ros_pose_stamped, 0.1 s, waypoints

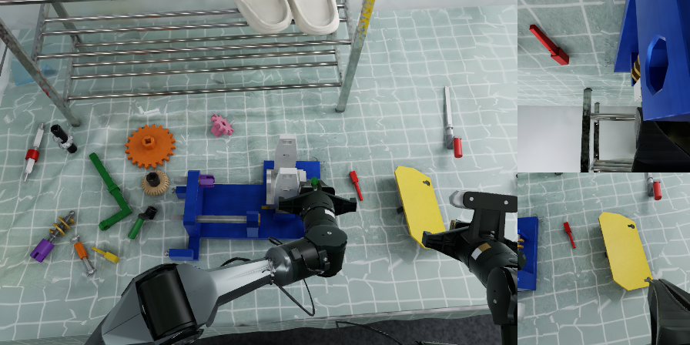R 201 -333 210, 60 -13 -79, -18 -98 3, 0. L 333 -124 96, 77 -7 -63, 8 100 -1, 16. Camera -8 -1 899, 43 -1 -90, -5 -100 -1
right_pose: {position: {x: 0.2012, y: -0.3332, z: 0.2104}, orientation: {x: 0.942, y: -0.079, z: 0.323, w: 0.042}}
right_gripper: {position: 0.0000}
left_pose: {position: {x: 0.3325, y: -0.1238, z: 0.0960}, orientation: {x: 0.034, y: 0.902, z: -0.022, w: 0.429}}
left_gripper: {position: 0.0158}

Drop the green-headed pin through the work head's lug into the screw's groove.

right_pose: {position: {x: 0.2008, y: -0.3335, z: 0.2103}, orientation: {x: 0.944, y: -0.075, z: 0.319, w: 0.037}}
left_gripper: {position: 0.0282}
